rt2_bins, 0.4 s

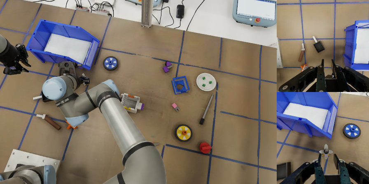R 530 242 115, 46 12 -88, 24 -97 -1, 38. L 480 419 270, 1 0 -100, 100 -1 1, 23. Camera 256 -122 972, 30 7 -95, 22 -98 0

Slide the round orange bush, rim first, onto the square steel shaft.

0 121 127 141 128 128 128 144 128 128 128 128 128 128 190
